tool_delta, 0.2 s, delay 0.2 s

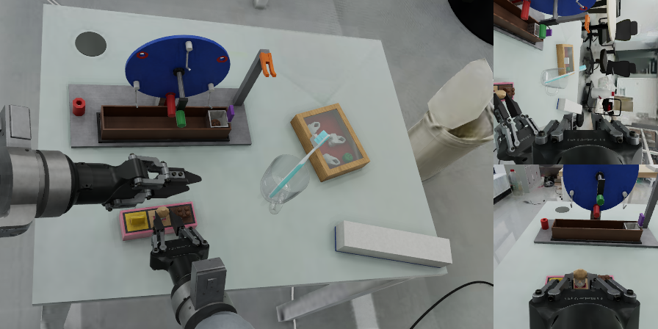R 113 814 298, -22 55 81, 97 1 25, 21. L 118 633 282, 88 37 28, 36 -93 11, 30. Camera 880, 28 86 44, 95 -31 0

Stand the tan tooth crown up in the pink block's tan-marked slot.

R493501506500500499486 L500500500500500500501
